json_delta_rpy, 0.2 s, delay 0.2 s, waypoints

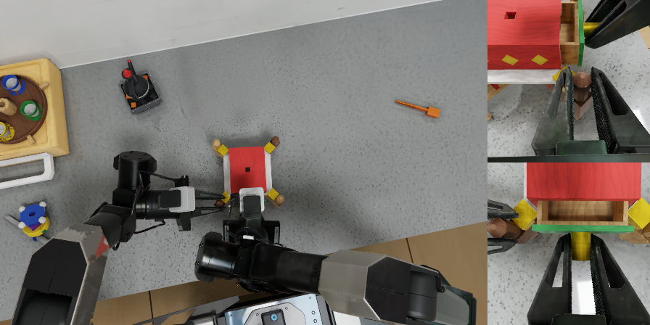R 266 2 98, 63 -8 -77, -16 -99 -2, 14. L 292 62 101, -13 -93 -34, -99 14 -1, 14. Camera 199 27 902, 20 -4 -98, -20 -98 0

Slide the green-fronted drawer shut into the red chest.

{"right": {"position": {"x": 13.2, "y": -1.8, "z": -0.9}, "rotation": {"roll": -0.4, "pitch": -0.2, "yaw": -0.8}, "grip": 0.00}, "left": {"position": {"x": -2.9, "y": 1.0, "z": -1.9}, "rotation": {"roll": 0.7, "pitch": 1.0, "yaw": -0.2}, "grip": 0.00}}
